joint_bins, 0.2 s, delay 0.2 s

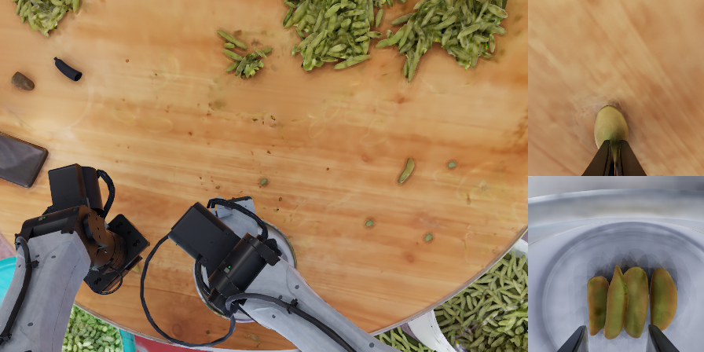R joints 52 118 85 -47 1 38, 265 110 44, 12 12 -99, 24 -97 -9, 32. L joints 16 101 57 -46 0 -31, 275 299 23, 0 0 -100, 73 -69 0, 5. Camera 192 28 836, 26 6 -96, 2 -100 -6

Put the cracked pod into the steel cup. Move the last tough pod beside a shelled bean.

126 127 149 103 127 137 82 128 128 128 129 128 128 12
